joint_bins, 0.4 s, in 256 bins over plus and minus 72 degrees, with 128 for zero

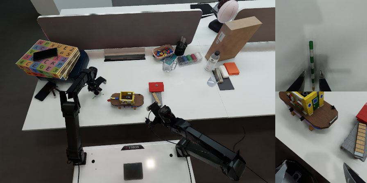R joints 41 45 27 -24 5 3, 209 -140 121, 59 44 -68, 59 -81 -1, 87. L joints -9 131 107 -64 0 32, 442 236 18, 1 0 -100, -65 -76 0, 20. Camera -124 -36 981, 50 -3 -87, -7 -100 -1

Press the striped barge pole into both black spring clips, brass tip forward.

128 128 128 128 128 128 255 128 128 128 128 128 128 46
